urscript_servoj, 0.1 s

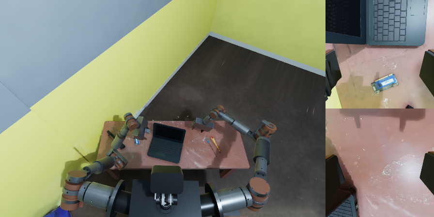R joints -20 53 16 -74 78 73 57, 550 -265 113, 12 21 -97, -18 -96 -23, 72. L joints -124 -99 118 -109 -25 123 44, 454 143 201, 7 -32 -94, -97 21 -14, 72. Camera -129 12 1384, 57 1 -82, 3 -100 1
servoj([-0.3567, 0.9210, 0.2779, -1.2855, 1.3677, 1.2799, 0.9962]) # right
rq_move(1) # right
servoj([-2.1608, -1.7291, 2.0570, -1.9020, -0.4406, 2.1410, 0.7747]) # left
rq_move(2) # left

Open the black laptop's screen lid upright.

halt
